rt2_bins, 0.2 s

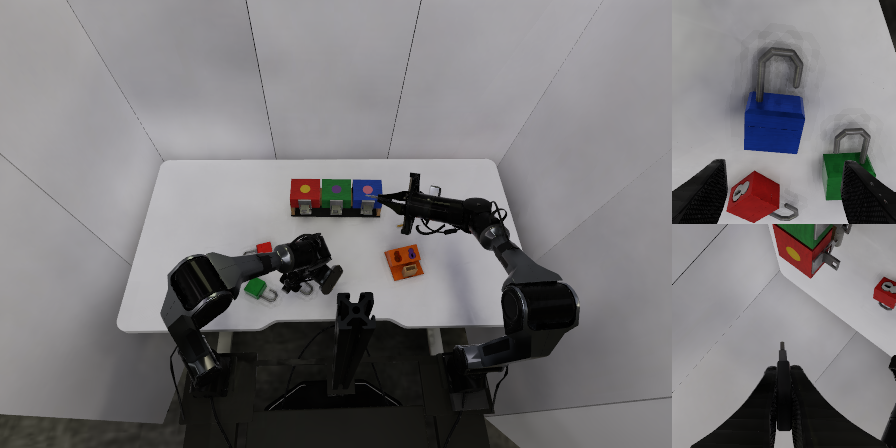R 359 -111 267, 45 82 -36, -75 12 -65, 7. L 228 111 100, 15 26 -95, -85 53 1, 65. Camera -140 27 1003, 50 -2 -86, -1 -100 2

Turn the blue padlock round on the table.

0 128 128 128 128 128 128 255 131 132 116 128 129 126 88
